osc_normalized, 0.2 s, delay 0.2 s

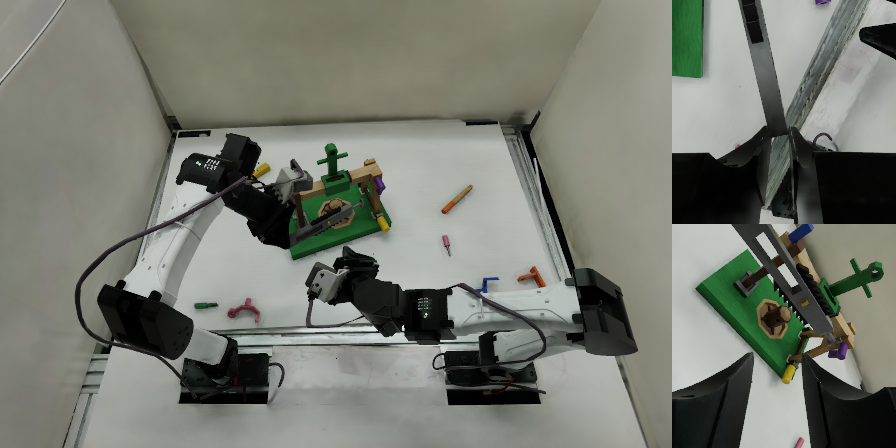R 172 29 241, 77 59 -24, 55 -43 72, 38. L 217 148 254, 4 -61 -79, -84 -45 30, 15. Camera -191 23 964, 53 2 -85, -1 -100 -3

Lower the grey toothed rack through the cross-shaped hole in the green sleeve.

[-0.070, 0.123, -0.061, -0.089, -0.025, 0.126, 0.14, -0.022, 0.070, -0.049, 0.047, 0.072, 0.074, 1.00]
